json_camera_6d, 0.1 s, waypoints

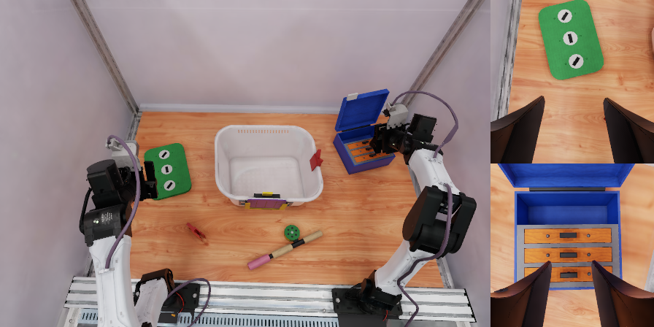R 473 -78 1006, -16 -35 92, 97 -23 8, 44. L -289 50 796, -2 -42 91, 100 -3 1, 64. Camera 970, -1 -51 -86
{"right": {"position": [0.473, -0.078, 1.006], "rotation": [-0.182, -0.907, -0.379, 0.970, -0.229, 0.081], "gripper": 0.044}, "left": {"position": [-0.289, 0.050, 0.796], "rotation": [-0.028, -0.909, -0.416, 0.999, -0.035, 0.010], "gripper": 0.064}}

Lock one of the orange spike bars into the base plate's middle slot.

{"right": {"position": [0.476, -0.044, 1.026], "rotation": [-0.165, -0.934, -0.317, 0.972, -0.209, 0.109], "gripper": 0.044}, "left": {"position": [-0.288, 0.050, 0.796], "rotation": [-0.023, -0.907, -0.419, 1.000, -0.029, 0.007], "gripper": 0.065}}
